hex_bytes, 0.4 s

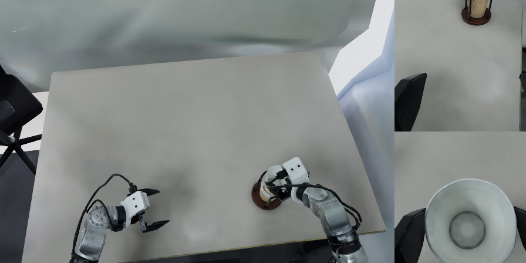R 214 860 304, -40 67 63, 85 2 52, 71. L -116 855 220, 82 49 30, 35 -1 -94, 81. Camera 1042, -2 88 47, 100 2 0

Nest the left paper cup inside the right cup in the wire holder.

6EF8198E58028067FE27C800800800800800800000
